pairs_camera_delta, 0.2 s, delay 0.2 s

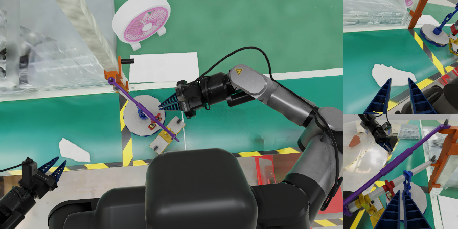R -30 -24 964, -88 30 37, -26 -95 16, 5. L -402 170 1042, 45 -62 65, 89 30 -34, 31. Camera 1147, 0 -17 -99

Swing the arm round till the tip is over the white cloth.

R: position x=-6 y=+2 z=+3 rotation rx=+0.1 ry=-0.1 rz=-1.4 grip=-1 | L: position x=+0 y=+0 z=+0 rotation rx=-0.1 ry=-0.1 rz=+0.0 grip=+1
